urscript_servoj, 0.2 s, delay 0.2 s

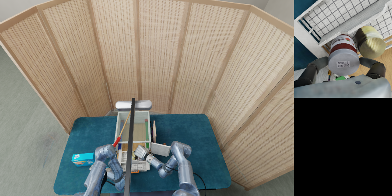R joints 81 -92 -8 -100 -38 65 -60, 378 -4 103, 25 -11 -96, 50 87 3, 55, tips 7 94 125, 0 139 145, -13 85 74, -31 81 76, -47 82 64. L joints -95 -102 -3 -109 -72 106 -10, 270 288 126, 20 0 -98, 49 87 10, 65, tips -13 80 128, 0 136 149, 13 71 73, 29 75 69, 47 77 66. Camera -111 -37 1283, 69 -1 -73, 0 -100 1
servoj([1.4186, -1.6094, -0.1483, -1.7382, -0.6659, 1.1415, -1.0533]) # right
rq_move(118) # right
set_thumb([0.007, 0.094, 0.125]) # right
set_index([0.000, 0.139, 0.145]) # right
set_middle([-0.013, 0.085, 0.074]) # right
set_ring([-0.031, 0.081, 0.076]) # right
set_little([-0.047, 0.082, 0.064]) # right
servoj([-1.6591, -1.7800, -0.0439, -1.9055, -1.2575, 1.8500, -0.1686]) # left
rq_move(88) # left
set_thumb([-0.013, 0.080, 0.128]) # left
set_index([0.000, 0.136, 0.149]) # left
set_middle([0.013, 0.071, 0.073]) # left
set_ring([0.029, 0.075, 0.069]) # left
set_little([0.047, 0.077, 0.066]) # left

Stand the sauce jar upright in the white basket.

servoj([1.4179, -1.6107, -0.1481, -1.7375, -0.6656, 1.1390, -1.0513]) # right
rq_move(228) # right
set_index([0.000, 0.140, 0.145]) # right
servoj([-1.6799, -1.7623, -0.0432, -1.9284, -1.2792, 1.8512, -0.1821]) # left
rq_move(201) # left
